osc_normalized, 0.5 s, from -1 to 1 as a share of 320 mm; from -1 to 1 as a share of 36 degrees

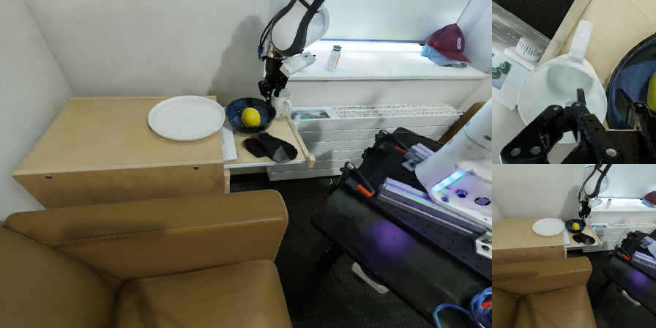R 568 21 80, -1 -7 -100, 4 100 -7, 37. Camera 109 626 509, 47 -50 -73, -68 -73 6

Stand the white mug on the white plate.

[0.000, -0.001, 0.003, -0.004, 0.003, -0.002, 0.99]
